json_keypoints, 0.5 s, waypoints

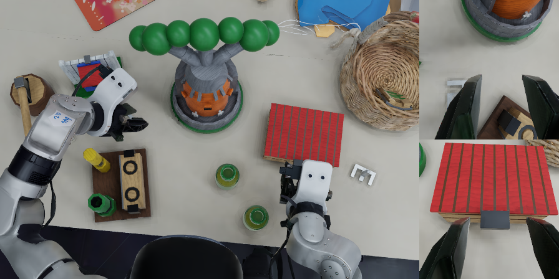R 257 -173 80, 79 -6 -62, -9 -100 -1, 49. L 333 135 94, 27 -53 -81, -66 -71 24, 35. Camera 96 -14 917, 24 2 -97, 7 -100 0
{"right": {"points": [163.2, -165.4, 153.6, 260.5, -138.5, 80.1, 254.3, -207.6, 79.4]}, "left": {"points": [300.0, 198.3, 190.4, 314.6, 115.8, 100.2, 350.8, 154.5, 87.2]}}

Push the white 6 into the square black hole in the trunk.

{"right": {"points": [163.1, -165.2, 153.6, 260.5, -138.3, 80.0, 254.3, -207.8, 79.5]}, "left": {"points": [312.8, 209.0, 187.3, 318.1, 168.0, 71.5, 353.7, 208.7, 71.3]}}
